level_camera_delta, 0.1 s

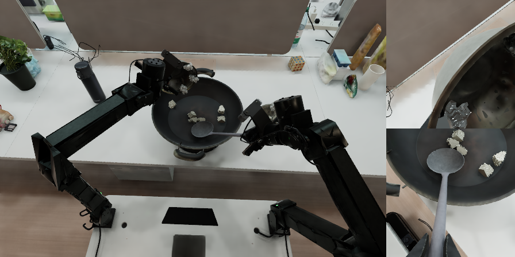R 149 586 371, -49 73 47, 70 1 71, 15. L -122 557 626, 6 38 92, 76 58 -29, 4. Camera 855, -1 83 56, 100 2 0

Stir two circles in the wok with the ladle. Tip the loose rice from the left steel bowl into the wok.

R483510501502495505485 L500500500500500500496
